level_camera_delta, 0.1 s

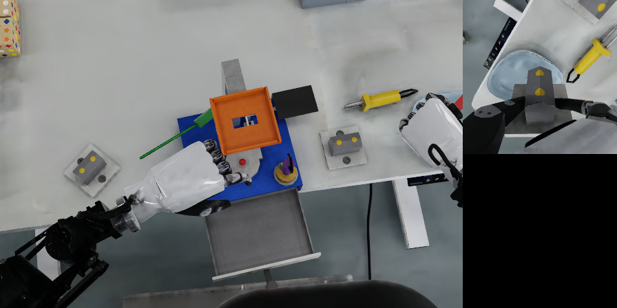R 323 1041 343, 19 93 32, -69 -11 72, 27, tips -15 120 192, -16 175 201, -26 128 150, -48 134 144, -69 139 137. L 10 1006 237, 76 63 -18, 62 -62 47, 44, tips 57 123 193, 60 189 202, 60 136 146, 80 139 136, 101 145 128. Camera 1181, 0 96 29, 100 0 0

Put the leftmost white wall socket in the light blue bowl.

R509510506500503496483t500500500i500500500 L500500500500500500505i500499500
